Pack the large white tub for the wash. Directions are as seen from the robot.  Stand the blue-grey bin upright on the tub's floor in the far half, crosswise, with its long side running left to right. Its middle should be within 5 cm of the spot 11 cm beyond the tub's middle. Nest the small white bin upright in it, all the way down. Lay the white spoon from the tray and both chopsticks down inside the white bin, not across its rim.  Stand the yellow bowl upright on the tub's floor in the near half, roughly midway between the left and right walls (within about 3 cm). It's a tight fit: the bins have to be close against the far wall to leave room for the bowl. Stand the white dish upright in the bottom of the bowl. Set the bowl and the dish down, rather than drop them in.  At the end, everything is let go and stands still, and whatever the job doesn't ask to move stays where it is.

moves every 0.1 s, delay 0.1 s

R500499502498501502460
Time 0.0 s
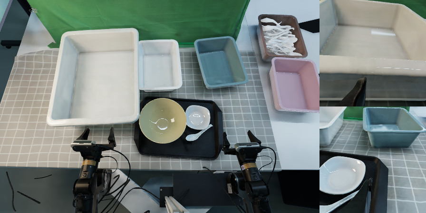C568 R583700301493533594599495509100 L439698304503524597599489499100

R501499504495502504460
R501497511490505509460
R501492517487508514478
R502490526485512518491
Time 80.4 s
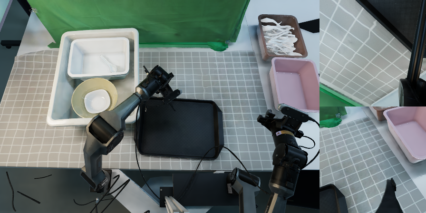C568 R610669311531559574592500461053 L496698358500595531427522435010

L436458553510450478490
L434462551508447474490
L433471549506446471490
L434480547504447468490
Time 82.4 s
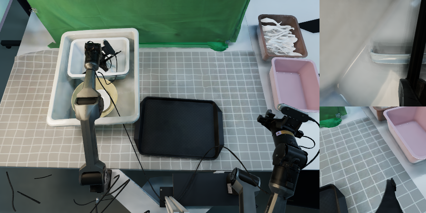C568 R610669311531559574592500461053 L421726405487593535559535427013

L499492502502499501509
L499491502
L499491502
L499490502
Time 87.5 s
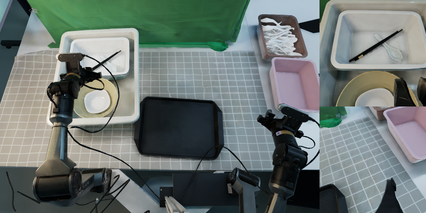C568 R610669311531559574592500461053 L429667357496566575600500506022

done
